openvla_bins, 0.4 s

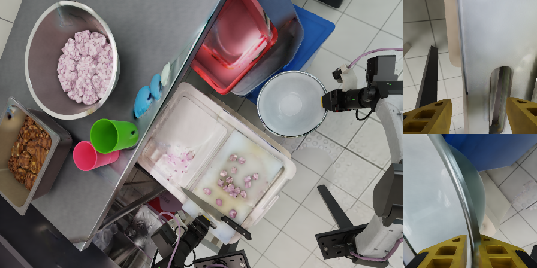R 404 -106 786, -34 -6 94, 93 -13 33, 7. L 3 340 909, 46 -24 86, 44 -78 -45, 47. Camera 869, -32 4 -95

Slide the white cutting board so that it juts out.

127 134 134 124 128 128 0 128 128 128 129 127 128 128
